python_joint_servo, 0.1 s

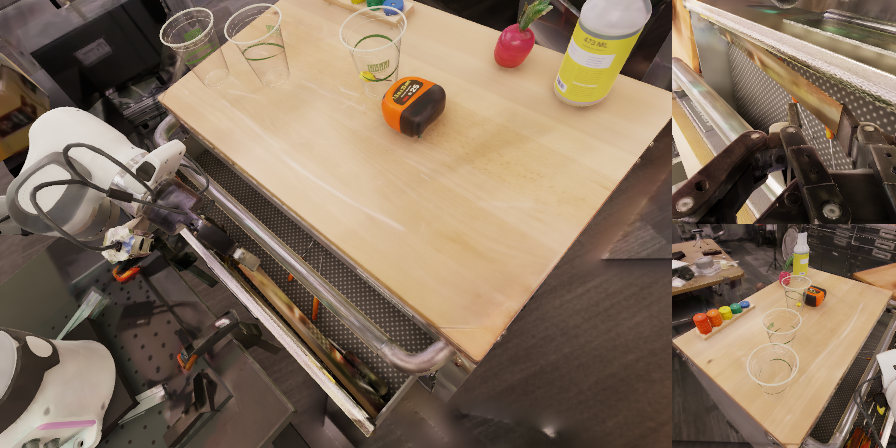R joints -50 -84 130 -157 63 139 1, 307 -39 -63, 19 -82 -54, 0 55 -83, 29. Camera 320 -372 451, 20 46 -86, 71 -68 -20
arm.servo_j([-0.880, -1.469, 2.276, -2.738, 1.103, 2.418, 0.020])
arm.gripper.move(0.029)

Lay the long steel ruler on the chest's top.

arm.gripper.move(0.023)
